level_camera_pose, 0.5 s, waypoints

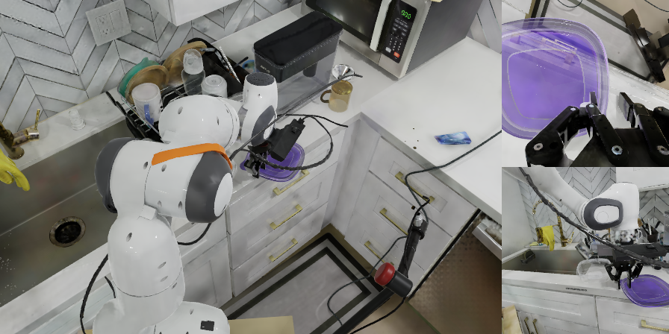R 27 1004 781, 1 100 -3, -49 -2 -87, 36. Camera 1026, 0 78 62, 100 0 0
R507751445501600497451498413036

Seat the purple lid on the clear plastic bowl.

R506754445500600500450500413036
